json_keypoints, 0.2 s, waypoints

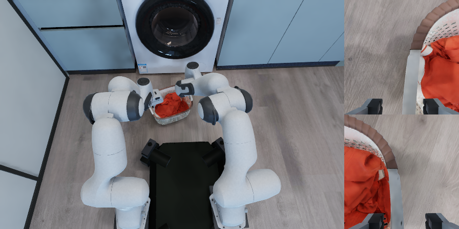R 681 -104 160, 2 -1 -100, 35 -94 2, 42. L 575 180 153, -2 1 -100, 35 -94 -2, 43. Camera -114 19 1321, 48 1 -88, -3 -100 -2
{"right": {"points": [679.3, -103.0, 279.6, 670.5, -75.3, 159.1, 692.0, -133.6, 160.2]}, "left": {"points": [576.8, 178.4, 272.7, 585.9, 150.3, 152.2, 563.9, 209.2, 153.2]}}

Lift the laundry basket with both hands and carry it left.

{"right": {"points": [676.3, -97.1, 279.6, 665.7, -68.1, 159.7, 687.1, -125.6, 159.6]}, "left": {"points": [576.9, 173.8, 275.6, 587.4, 144.5, 155.6, 566.0, 202.8, 155.6]}}
